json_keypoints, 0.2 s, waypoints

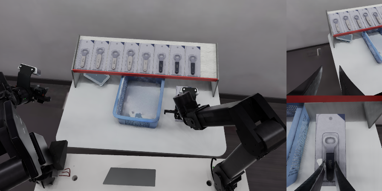R 300 -188 72, 63 -2 -78, -4 -100 -1, 20. L 291 366 204, 75 -23 -62, -29 -96 0, 35. Camera -215 -36 943, 55 2 -83, 5 -100 1
{"right": {"points": [224.5, -185.7, 164.7, 300.8, -167.9, 71.8, 299.2, -207.5, 71.3]}, "left": {"points": [200.2, 393.7, 277.5, 282.8, 339.9, 203.6, 298.6, 392.8, 203.5]}}

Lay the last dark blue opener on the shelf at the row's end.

{"right": {"points": [251.8, -208.8, 189.7, 336.6, -201.9, 104.5, 336.0, -221.9, 104.6]}, "left": {"points": [200.3, 393.8, 277.4, 282.7, 339.7, 203.4, 298.8, 393.4, 203.3]}}
